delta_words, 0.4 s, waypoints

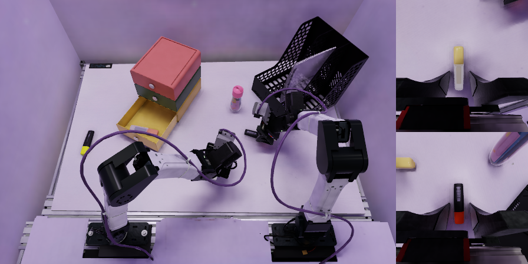R 227 949 545, -69 67 27, 35 -1 94, 51. L 62 949 412, 25 77 59, 93 -1 -37, 50. Camera 972, -1 86 50, 100 1 0

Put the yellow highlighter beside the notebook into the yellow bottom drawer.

R down 1 near 1 tipaway 0 close 1 L left 1 near 1 close 50
